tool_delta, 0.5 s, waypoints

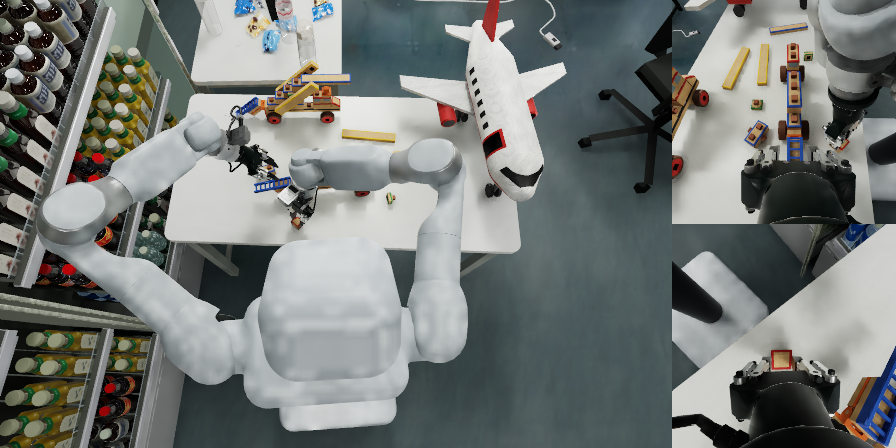R -136 1199 411, -17 97 -19, -75 0 66, 31. L -191 1066 529, 50 87 5, 10 0 -100, 41. Camera 1216, -1 95 32, 100 1 0

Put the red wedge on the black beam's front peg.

R502500501500500499469 L500500500500500500501
